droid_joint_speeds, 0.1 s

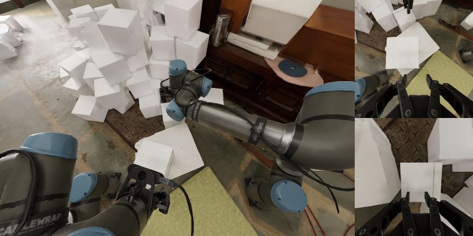R joints -31 -114 -83 -73 92 -44, 445 42 184, -1 5 -100, 98 21 0, 46. L joints -165 -66 -107 -91 102 -61, 12 98 358, 25 -7 -97, -25 -97 0, 59. Camera 33 9 829, 47 4 -88, 4 -100 -2

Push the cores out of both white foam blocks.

[0.00, 0.38, -0.41, 0.03, 0.00, 0.00, 0.48, 0.00, 0.00, 0.00, 0.00, 0.00, 0.00, 0.32]
